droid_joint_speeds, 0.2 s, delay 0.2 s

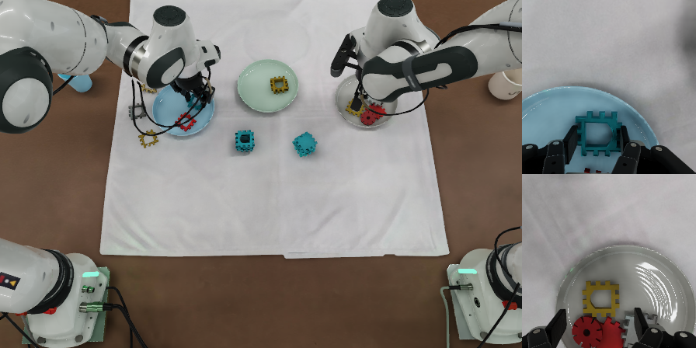R joints 13 25 15 -121 -12 145 -26, 499 -249 59, -1 0 -100, 90 -44 0, 75. L joints -19 35 -11 -114 12 147 -15, 526 233 16, -1 0 -100, -39 -92 0, 50. Camera -86 26 1031, 34 1 -94, -1 -100 -2

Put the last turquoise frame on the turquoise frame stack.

[0.00, 0.00, 0.00, 0.00, 0.00, 0.00, 0.00, 0.16, -0.07, -0.21, -0.02, -0.08, -0.05, -0.14, -0.16, 0.67]
